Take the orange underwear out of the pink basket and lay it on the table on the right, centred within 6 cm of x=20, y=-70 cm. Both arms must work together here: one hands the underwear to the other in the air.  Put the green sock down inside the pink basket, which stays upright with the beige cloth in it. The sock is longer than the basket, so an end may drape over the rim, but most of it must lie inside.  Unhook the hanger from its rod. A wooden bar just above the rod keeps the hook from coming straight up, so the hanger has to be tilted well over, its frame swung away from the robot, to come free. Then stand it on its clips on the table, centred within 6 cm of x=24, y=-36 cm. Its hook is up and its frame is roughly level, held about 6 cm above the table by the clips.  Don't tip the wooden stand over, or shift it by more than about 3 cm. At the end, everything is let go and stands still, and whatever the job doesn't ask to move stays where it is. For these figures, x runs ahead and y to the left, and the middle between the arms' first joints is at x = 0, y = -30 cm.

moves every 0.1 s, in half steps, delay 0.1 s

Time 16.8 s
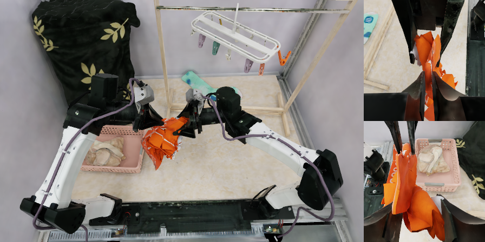C556 R489657349401511497498506600047 L481643348592535514515500401009

R497490506506502503490 L503498490
R497492506 L503498490
R498492504 L503498490
R500492504 L503498490
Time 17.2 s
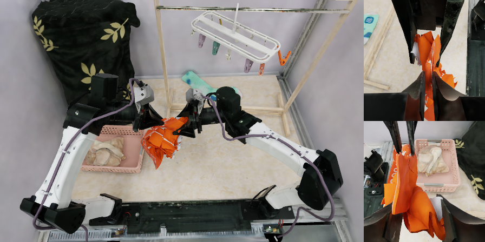C556 R489657349401511498498505600047 L481643348592535514515500401010

R500494504 L503498490
R500494504 L503498490
R500494502 L503498490
R500496502 L503498490
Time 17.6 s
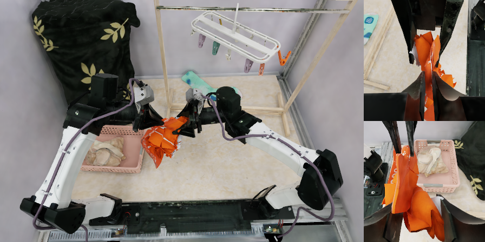C556 R488657350401511498498504600046 L482643348592535514515500401010

L503500492
L503500492
L503500492
L503500494
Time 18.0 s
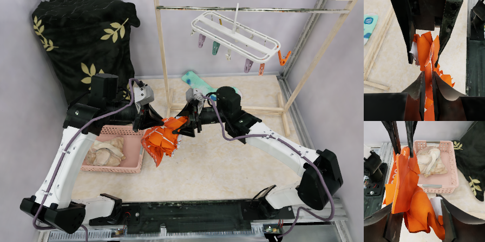C556 R488656350401510498498503600046 L482643347593535514515500401010

L503500494
L503500494
L503500494
L503500494
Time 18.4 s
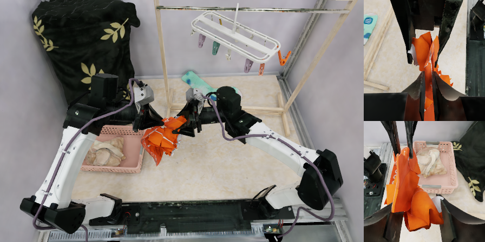C556 R488656350401510498498503600046 L482643347593535514515500401010

L503500494
L502500496
L502500496
L502498496
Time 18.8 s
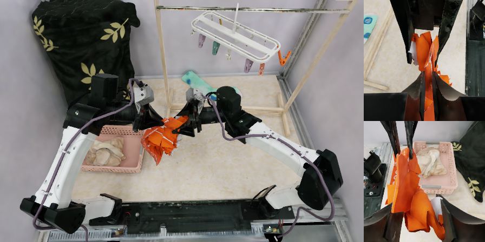C556 R488656350401510498498502600046 L482643347593535513514500401010

L502498496
L502498496
hold
hold
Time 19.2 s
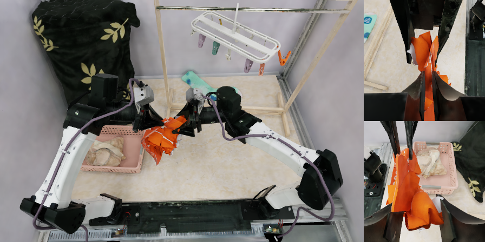C556 R488656350400510498498502600046 L482643347593535513514499401010

hold
R502504500 L502498498500500500540
R502504500 L502498498500500500540
R502506500 L500498502500498500540
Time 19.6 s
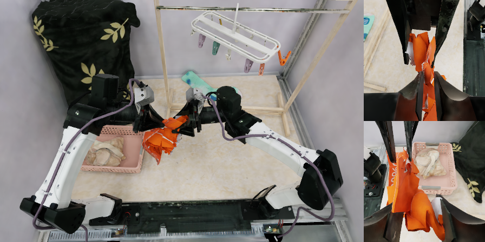C556 R488654351400509500500500600046 L483643343594534507509496400046

R503514490492496495490 L488500525506488504516
R503516490492496495490 L488500527508488505512
R503516488492496495490 L488500527510488505506
R503516488492496495490 L490498525510490505500
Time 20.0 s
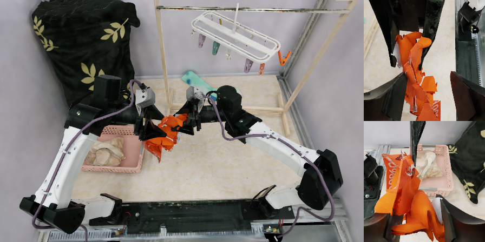C556 R488654351400508500500500600045 L484643343594534506508495401062

R503516488492496495490 L492500525510490505500
R503514490492496495490 L492500521508492505500
R533512493490506499490 L472492526508484501500
R561510495488516503490 L449480528508476497500
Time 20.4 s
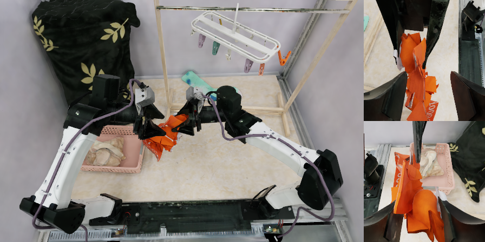C556 R488655351400510500501502600045 L482643345593535510512496401062

R587506495485524507490 L431472528507470493500
R599494496485532509490 L428466516509466493500
R597488496487534513490 L433466506509468493500
R581496497487530511490 L448472500507474493500
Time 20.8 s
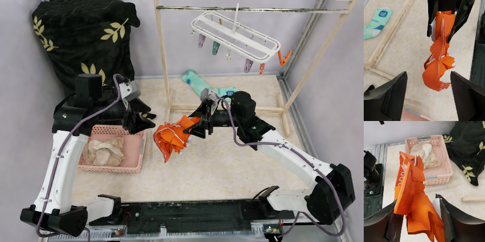C556 R502656350401508514515510598045 L470639351590532530532500405062

R580510499483534511490 L445480505504470494500
R580516503481538510490 L441486511503464494500
R564516503483532509490 L455494510500470496500
R568516500483534509490 L449498512500466496500
